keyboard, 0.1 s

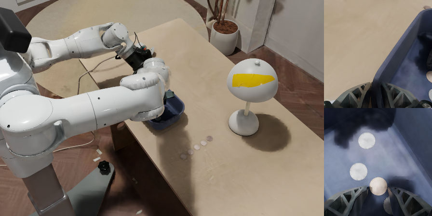R -30 1070 985, -2 95 30, 100 0 8, 33. L -28 1039 1101, 65 71 -28, -36 -4 -93, 11. Camera 1086, 0 74 67, 100 0 0

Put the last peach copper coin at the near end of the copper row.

R> f3 s1 x1 L> x7
